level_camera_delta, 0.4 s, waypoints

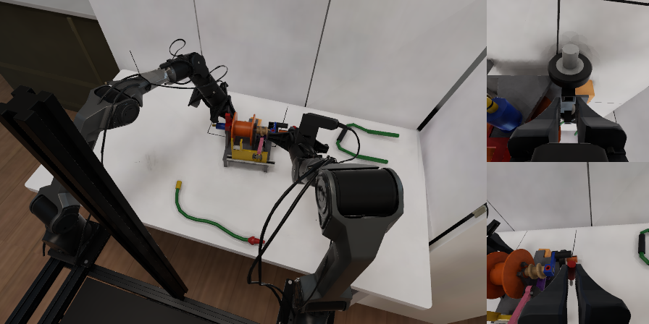R 143 632 550, 1 44 90, 97 21 -12, 10. L -40 713 683, 50 86 -7, 16 -1 99, 18. Camera 799, 0 82 57, 100 0 0

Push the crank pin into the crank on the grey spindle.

R468491521520484481490 L501504500500500501482
